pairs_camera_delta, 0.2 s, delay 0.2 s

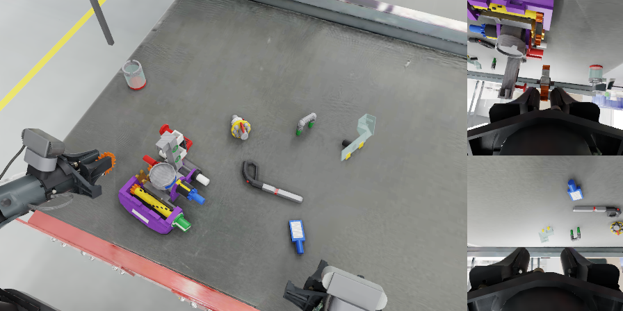R 177 203 553, 31 -38 87, -92 -33 19, 39. L -275 9 678, 52 -37 77, -84 -37 39, 13. Camera 760, 0 -49 -87

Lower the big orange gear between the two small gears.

R: rotation rx=+0.0 ry=+0.0 rz=-0.1 grip=+1 | L: position x=+18 y=+43 z=-22 rotation rx=+8.4 ry=+9.6 rz=+3.5 grip=-13
